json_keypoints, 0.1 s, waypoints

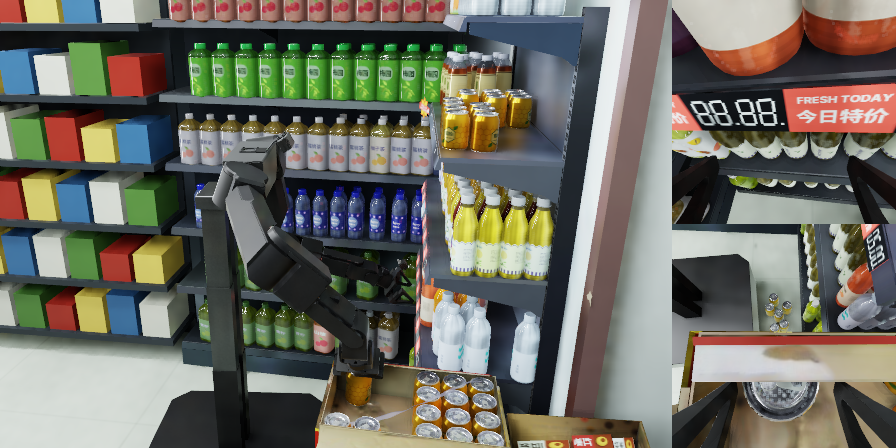R 434 -395 -532, 7 61 -79, 99 -11 1, 76. L 616 276 -643, 86 9 -51, 0 -98 -18, 99. Base. Camera 421 -1653 324, -4 94 -34, 100 4 0
{"right": {"points": [425.0, -467.2, -436.7, 386.1, -389.3, -532.1, 481.1, -399.8, -531.6]}, "left": {"points": [512.9, 264.7, -581.6, 615.7, 217.1, -653.2, 615.5, 334.5, -632.1]}, "base": [0.0, 0.0, 0.000]}

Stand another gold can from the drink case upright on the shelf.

{"right": {"points": [424.5, -461.3, -444.0, 386.5, -383.2, -539.9, 482.3, -394.6, -538.6]}, "left": {"points": [513.1, 264.2, -582.0, 615.8, 217.2, -654.1, 615.4, 334.5, -632.6]}}
